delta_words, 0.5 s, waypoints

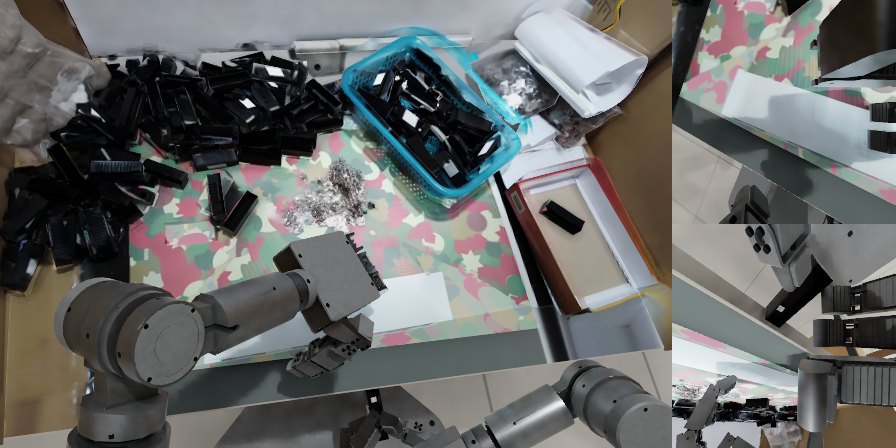R 145 665 -51, -26 77 57, 96 16 22, 17, tips -60 -76 128, -63 -103 127, -35 -108 115, -6 -90 64. L 49 587 83, -35 81 -47, 36 58 73, 122, tips -61 50 146, -92 188 127, -69 212 123, -11 105 33. Camera 655, 12 92 36, 99 -13 0

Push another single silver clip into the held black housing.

R tipaway 0 close 1t501500500i500500500m500500500r500500499 L right 25 up 3 near 72 tipnear 2 cw 4 tipleft 2 open 2t501500500i500500500m500500500r500500500
